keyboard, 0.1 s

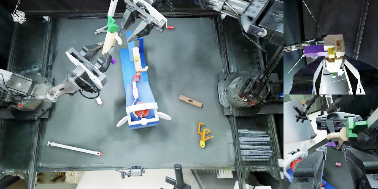R -47 492 311, -66 9 -74, -74 7 67, 28. L -100 513 285, 65 14 74, -76 8 65, 25. Camera 812, 1 97 25, 100 -1 0

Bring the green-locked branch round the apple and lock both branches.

R> s1 i1 L> a1 f5 k1 q4 j4 x25
